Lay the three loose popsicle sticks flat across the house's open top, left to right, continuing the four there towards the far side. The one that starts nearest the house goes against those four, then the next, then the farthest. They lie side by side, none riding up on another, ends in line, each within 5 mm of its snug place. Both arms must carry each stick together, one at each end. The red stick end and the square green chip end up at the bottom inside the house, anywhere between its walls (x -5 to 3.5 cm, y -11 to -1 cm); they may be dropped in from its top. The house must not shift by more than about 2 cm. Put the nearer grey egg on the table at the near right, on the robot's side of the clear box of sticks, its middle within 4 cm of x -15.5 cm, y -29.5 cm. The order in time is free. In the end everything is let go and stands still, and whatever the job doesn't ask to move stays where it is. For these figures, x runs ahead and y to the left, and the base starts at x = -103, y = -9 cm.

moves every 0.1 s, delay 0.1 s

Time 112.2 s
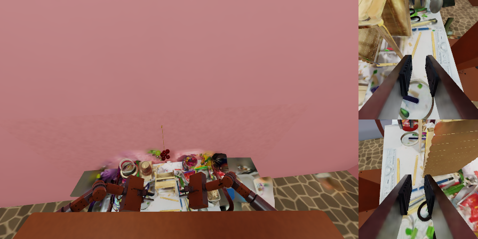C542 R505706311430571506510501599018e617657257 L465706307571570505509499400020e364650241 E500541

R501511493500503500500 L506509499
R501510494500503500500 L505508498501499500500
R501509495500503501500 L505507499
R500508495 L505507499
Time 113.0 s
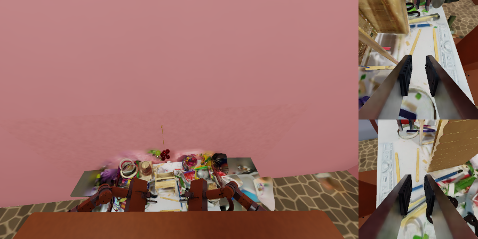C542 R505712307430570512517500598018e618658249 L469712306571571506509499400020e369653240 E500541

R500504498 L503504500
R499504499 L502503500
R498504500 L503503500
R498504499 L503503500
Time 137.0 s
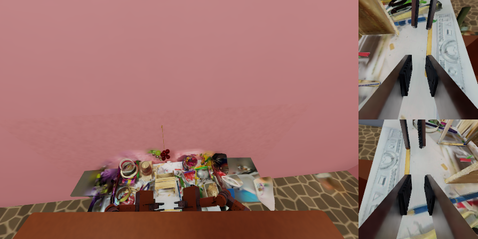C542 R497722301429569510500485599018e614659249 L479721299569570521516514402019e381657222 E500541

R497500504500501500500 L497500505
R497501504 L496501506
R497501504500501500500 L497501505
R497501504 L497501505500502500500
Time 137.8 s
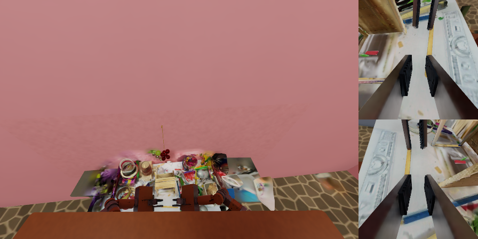C542 R495722304429569513503485599018e610660249 L477721304569569519513514402019e378656229 E500541

R501492500 L500491499
R503493498498500500500 L498492497498501500500
R506495496496500500500 L496495496497503500500
R505498497 L497498498498502500500
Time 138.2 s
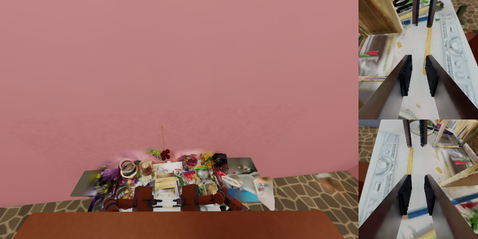C542 R496720303429570510502487599018e611660249 L476720302569571516511512401019e377656229 E500541

R504498498498499500500 L497498498498502500500
R505498497497499500500 L497497496497502500500
R505498498497499500500 L497497498497502500500
R503499499
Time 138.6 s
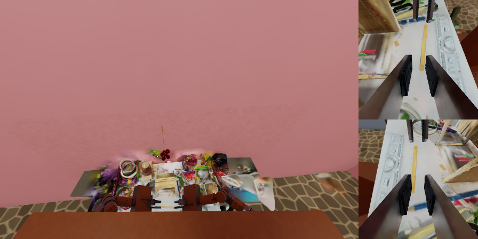C542 R498719301429570506501492600018e613659249 L474719301569571511508508401019e374655232 E500541

R503499499498500500500 L498499499499501500500
R504498497 L498499497498502500500
R504498498498500500500 L498499497498502500500
R503499498 L498498499498501500500
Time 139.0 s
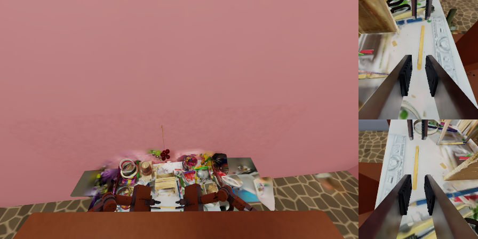C542 R499718300429570504500495600018e614659250 L474718300570571507506505400019e372654235 E500541

R502499499499500500500 L498499499
R502499499498499500500 L499499499498501500500
R503500497497499501500 L499499497497502499500
R503499498 L498499498498502499500
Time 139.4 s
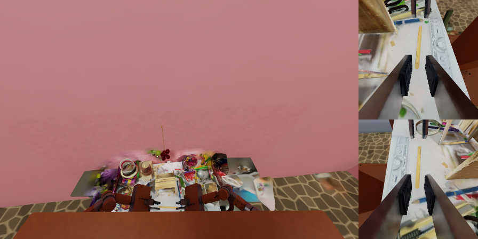C542 R500717299429570501499498600018e615659250 L473717299570571504504502400019e371654237 E500541

R502500499499500500500 L498500499
R500502500 L501502500
R498503500 L502503500
R498503500 L502504500
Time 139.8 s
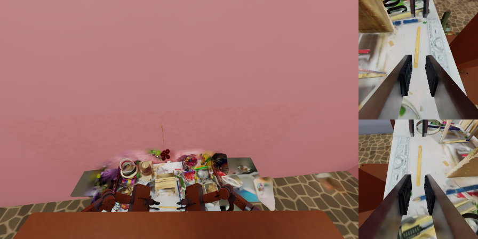C542 R501718299429570500499499600018e615658250 L473717298570571502502500400019e370653238 E500541

R498503500 L503504500
R497504500 L503503500
R498503500 L502502500
hold
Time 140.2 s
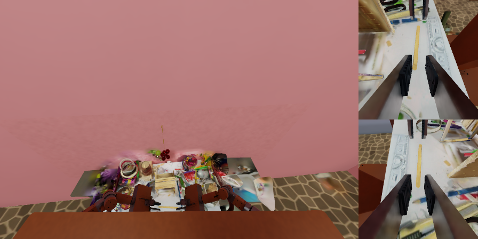C542 R500719299429570500499499600018e614659250 L474718298571571501502500400019e371654238 E500541

hold
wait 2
R498502500 L501502501500501500500
R496503500500502500500 L502504502500502500500
R496503500 L502504503
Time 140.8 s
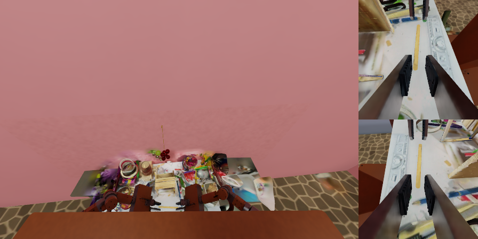C542 R499719299429570501500499600018e614659250 L474719299570571501501500400019e372654239 E500541

R497503499499502500500 L502503502500502500500
R498502500 L501502501
R498502499 L501502502
R497503500500501500500 L502503502500501500500
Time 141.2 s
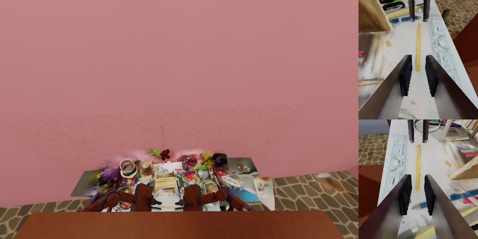C542 R498720299429570502502499600018e612659250 L475720300570571500499500400019e372654242 E500541

R497503500500502500500 L502503502500502500500
R497503500 L501503502
R497503500500502500500 L502503502500502500500
R498502500 L501503501
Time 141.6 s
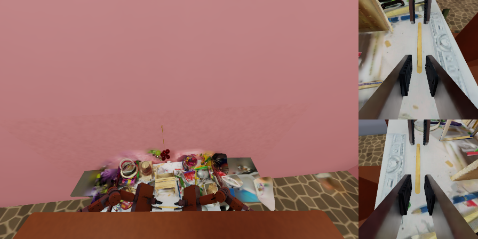C542 R497721299429570503504499600018e611660249 L476721300570571498497500400019e373654243 E500541

R499502499 L501502501
R498503500 L502503500
R498503500 L502503500
R499503500 L502503500
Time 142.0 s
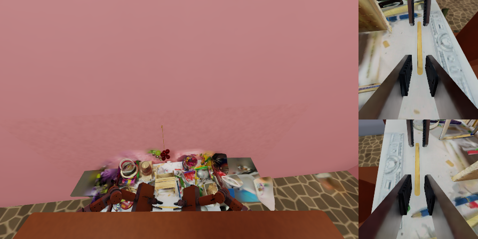C542 R496722299429570504506499600018e611660248 L476722300570571497496500400019e374654245 E500541

R499502500500500500495 L501502500500500500495
R500500500500500500495 L500500500500500500495
R500500500500500500493 L500500500500500500493
R500501500500500500494 L500503500500500500493
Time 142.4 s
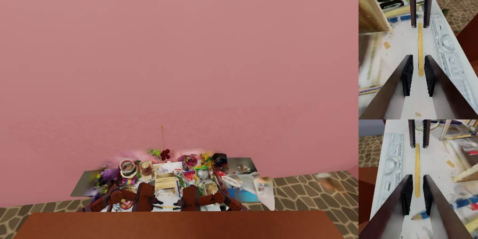C542 R496722299428570504506500600013e610660248 L477722301571571497496500400015e374655245 E500541

R500500500500500500495 L500501500500500500495
R500500500500500500495 L500500500500500500495
R500502500500500499495 L501501499500500500495
R500503501500499499495 L501502498499499501495
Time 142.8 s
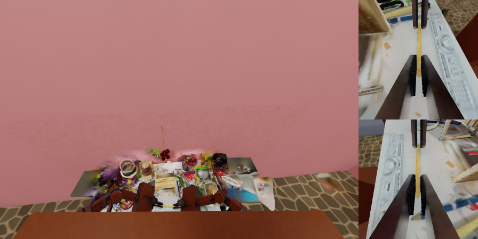C542 R496722300429570505506499600007e610660248 L477722301571570497496500400004e374655245 E500541

R500501501500500500495 L500501499
R500501500500500500495
R500501499500500500506
hold
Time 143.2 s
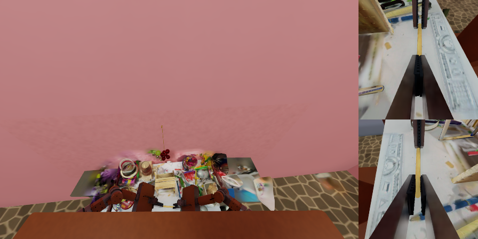C542 R495722300429570504505499600007e610660249 L477722301571571498496500400000e374655245 E500541

L500501499500500500506
hold
L500498500
L500496500
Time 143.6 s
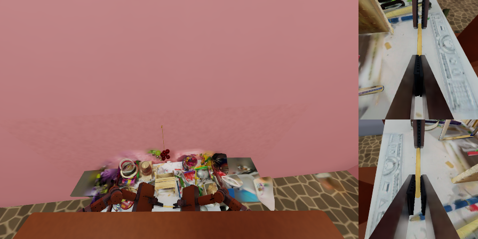C542 R495722300429570504505499600007e610660249 L477722301571571498496501400000e374655245 E500541

L497494500500500500519
L494494500500500500519
L494495501500500500512
L495496501
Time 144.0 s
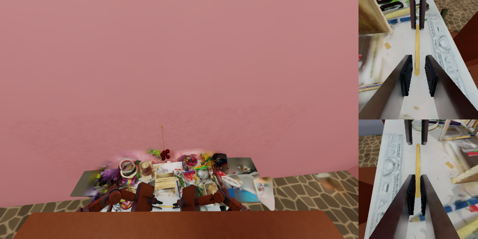C542 R495722300429570505506499600007e610660249 L476720300570571497496500400019e373654244 E500541

L497498500
L499501500
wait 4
L500501501
L500503502
L501503502
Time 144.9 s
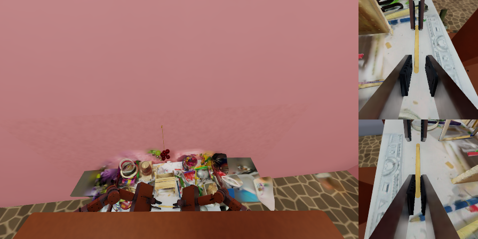C542 R495722300429570505506499600007e610660249 L475720300570571497495500400019e372654244 E500541

L500504502
L500504502
L501504502
L501503501
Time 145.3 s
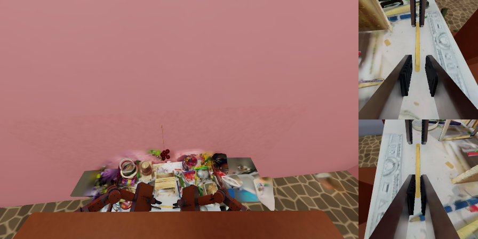C542 R495722300429570505506499600007e610660249 L475721300570571497496500400019e372654245 E500541

L501503500
L501503500
L501503500
L501503500
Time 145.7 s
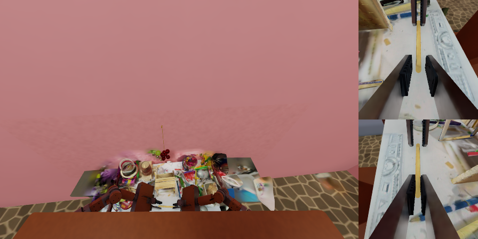C542 R495722300429570505506499600007e610660249 L475722301570571497496500400019e373654245 E500541

L501502500500500500495
L500501500500500500495
L500502500500500500493
L500501500500500500494
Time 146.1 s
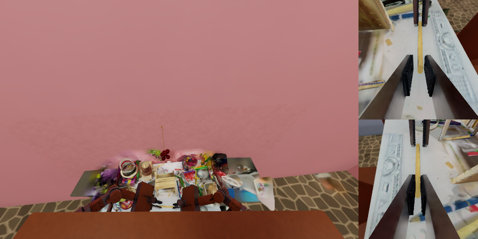C542 R495722300429570505506499600007e610660249 L475722302571571497496500400015e373654245 E500541

L500500500500500500495
L500501500500500500495
L500501500500500500495
L500501500500500500495
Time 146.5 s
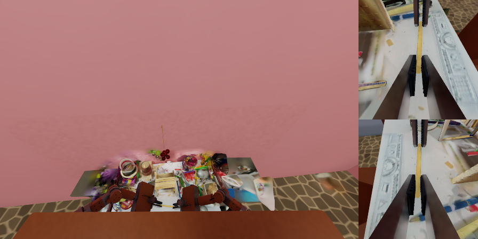C542 R495722300429570505506499600007e610660249 L476722302571571498496500400007e373654245 E500541

L500500500500500500495
L500500500500500500495
L500501500500500500506
hold
hold
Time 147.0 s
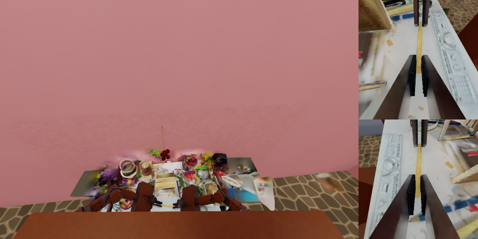C542 R495722300429570505506499600007e610660249 L476722302571571498496500400007e373654245 E500541

hold
R500495501500499499500 L500494500
R499489502 L499488500500498499500
R498486504500499500500 L499487501500497499500
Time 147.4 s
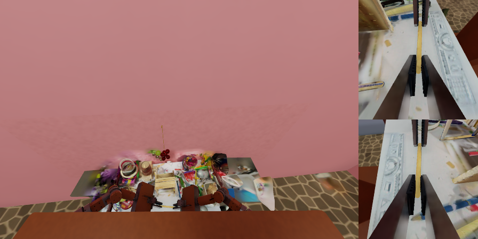C542 R495722299429571504504499600007e610660249 L476721301571571497496500400007e373654245 E500541

R499489503 L499489501
R499489504500498499500 L499490501500497499500
R498488505500496499500 L498489502500496499500
R497487507500496499500 L497489502500496499500
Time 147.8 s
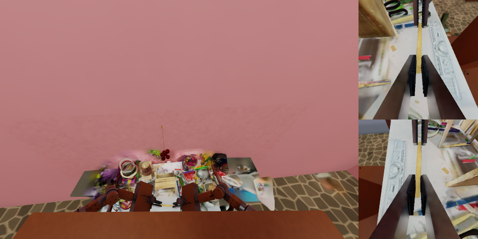C542 R495717300430572501501499600007e610659252 L475716301572570500500500400007e372654242 E500541

R497490505 L498492501500496499500
R497490505500498499500 L498492500500497499500
R498488505500497499500 L498490501500496498500
R497486507500496499500 L498489502500496498500
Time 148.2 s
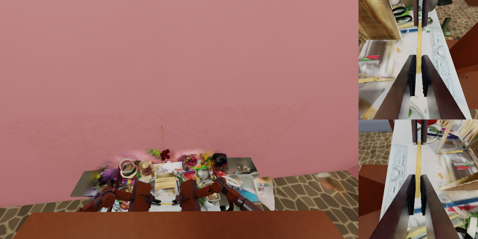C542 R494712302432573497496500600007e608658258 L475712302573569504506499400007e371654239 E500541

R498491504 L498492500
R498490504500499500500 L498491502501499500500
R499487504500499500500 L499489503500498500500
R499486504500499500500 L500487502
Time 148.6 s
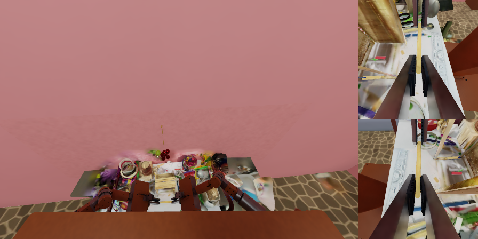C542 R494708303433574495492500600007e607657262 L474708302573568507510499400007e370653237 E500541

R499491503 L500492502
R499491503 L499491503
R499488503 L499488503
R499486504 L500487503
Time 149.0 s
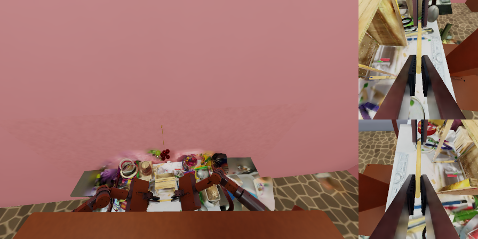C542 R493703304433574494491500600007e607657265 L474703303573568507510499401007e369653237 E500541

R500491503 L500492502
R500491503 L500492503
R499488503 L500488503
R499486503 L499486504
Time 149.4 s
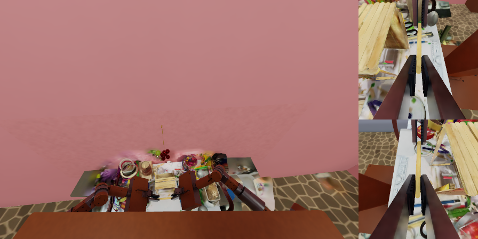C542 R493699305433574494491500600007e607656267 L474699304573568507510499401007e369653239 E500541

R499491502 L499492502
R499492503 L500492502
R500488504 L500488503
R500486504 L500486504
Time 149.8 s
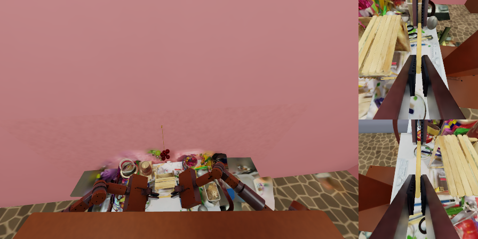C542 R493694306433574494491500600007e607655269 L474694305573568507510499401007e369652240 E500541

R500492502 L500492503
R499492505 L499493505
R499490508 L499490508
R499489508 L499489509
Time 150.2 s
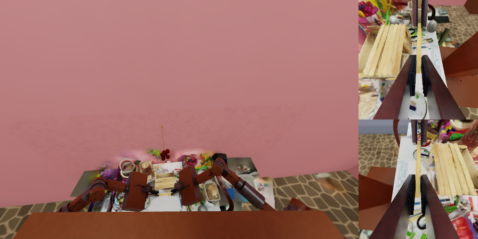C542 R493690308433574494491500600007e606654271 L474690307573568507510499401007e368652243 E500541

R499491510 L499491510
R498492512 L499493512
R498493512 L499493513
R499496507 L499496508
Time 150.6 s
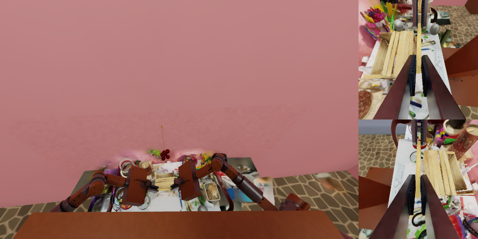C542 R493686313433574494491499600007e605653275 L473686311573568507510500401007e368652248 E500541

R499498508 L499498508
R499499512 L499499512
R499499514 L499499515
R499499508 L499499509
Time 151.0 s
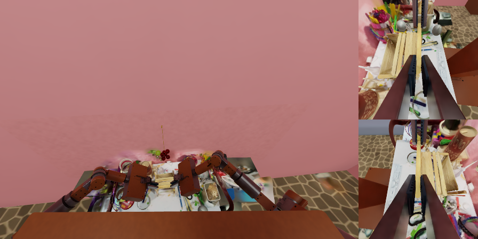C542 R492685317433574494491500600007e604652278 L473685315573568507510499401007e368651252 E500541

R499500507 L499500508
R499500511 L499501510
R498500512 L499500512
R499500510 L499500510
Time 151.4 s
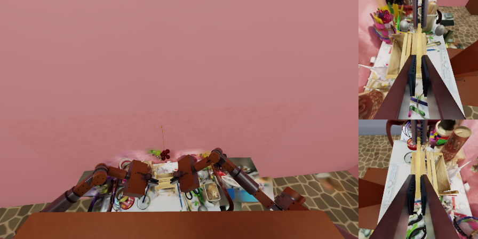C542 R492685321433574494491500600007e603651281 L472685319573567507510499401007e368650255 E500541

R499501508 L499501509
R499502508 L499502508
R499502507 L499502508
R499502506 L500502507
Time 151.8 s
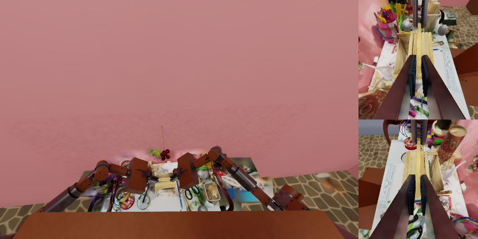C542 R491686324433574494491500600007e602650283 L472686323573567507510499401007e369650258 E500541

R499502506 L500502506
R499501505 L499502505
R499500504 L499501504
R500501503 L500501504
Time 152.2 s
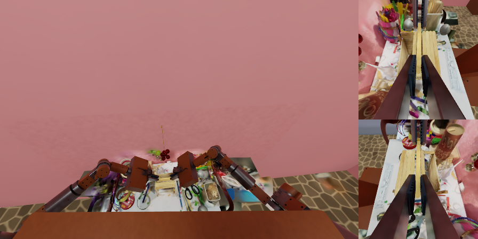C542 R491687327433574494491500600007e601649284 L472686325573567507511499401007e369649260 E500541

R500502503 L500502504
R499502504 L500502503
R499502504 L500502504
R499502503 L499502504
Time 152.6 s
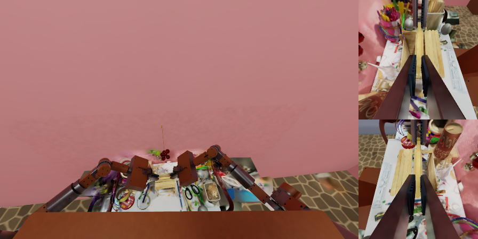C542 R491687328433574494491500600007e600649284 L472687327573568507511499401007e370649261 E500541

R500502503 L499502504
R500502504 L500502504
R499501504 L500502504
R499501504 L499502503
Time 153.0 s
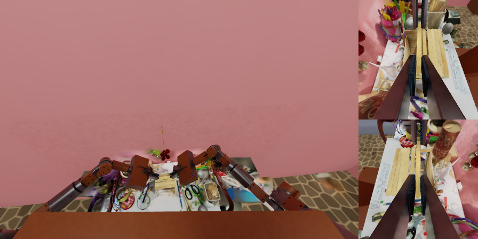C542 R491688330433574494491499600007e600649285 L471688328573567507511499401007e370649262 E500541

R499502503 L499502503
R500502503 L500502504
R500501502 L500501503
hold
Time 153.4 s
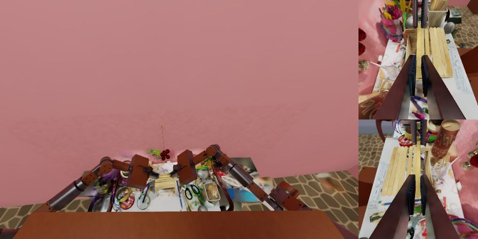C542 R491689331433574494491499600007e599648286 L471689329573567507510499401007e370649262 E500541

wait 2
R499501501 L499502500
R499502501 L499503500
L499502500
R499502500 L499503501
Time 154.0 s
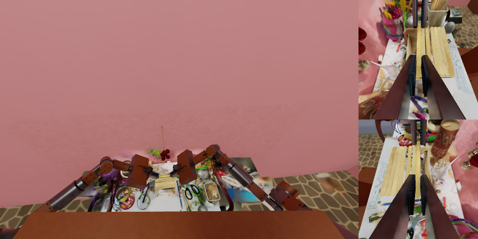C542 R491689331433574494491500600007e599648286 L471689330574567507510499401007e370649262 E500541

R499502501 L499504501
R499502501 L499503500
R499502500 L499503500
R499502501 L499504500
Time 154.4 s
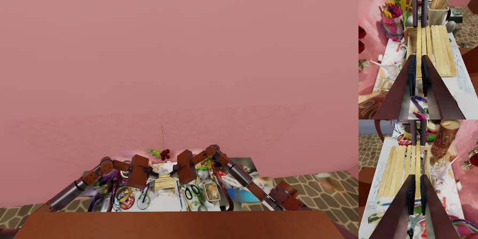C542 R491690332433574494491500600007e599648286 L471690330574567507510499401007e370649262 E500541

R499501501 L499503500
hold
hold
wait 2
R500501500500500500514 L500500500501500500514
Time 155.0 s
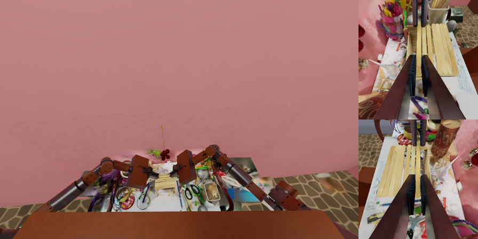C542 R490690332433574494491500600007e598648286 L471691330574567507510499401007e370649262 E500541

R499501500500500500508 L500500500500500500509
hold
hold
hold
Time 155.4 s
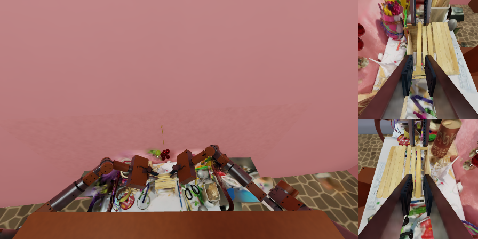C542 R490690332433574494491500600015e598648286 L470691330573568508511500401017e370649262 E500541

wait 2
R500496500 L500496500
R500491500 L500492500
R499494504500500500495 L502495504500500500495
R497499508500500500495 L504500509500500500495
